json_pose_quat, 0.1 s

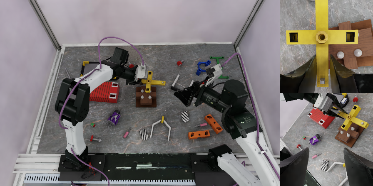R 220 -137 298, 68 71 -19, 57 -67 -48, 60. L 396 24 109, 7 -81 -58, -95 13 -29, 20. Camera -172 6 956, 50 3 -86, 1 -100 -3
{"right": {"position": [0.220, -0.137, 0.298], "rotation": [0.390, -0.762, -0.115, -0.504], "gripper": 0.060}, "left": {"position": [0.396, 0.024, 0.109], "rotation": [0.243, 0.534, -0.712, 0.386], "gripper": 0.020}}

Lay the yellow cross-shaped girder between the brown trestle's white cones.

{"right": {"position": [0.237, -0.131, 0.232], "rotation": [0.298, -0.777, -0.167, -0.529]}, "left": {"position": [0.356, 0.041, 0.102], "rotation": [0.273, 0.647, -0.658, 0.272], "gripper": 0.007}}
